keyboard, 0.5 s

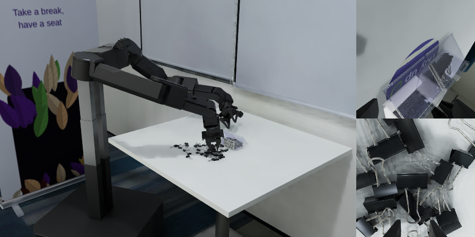R 175 767 1662, 14 98 13, 99 -14 -4, 22. L 293 744 1950, 13 56 -82, 50 -75 -44, 60. Camera 802, 0 34 94, 100 0 0

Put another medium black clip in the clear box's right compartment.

R> f3 w1
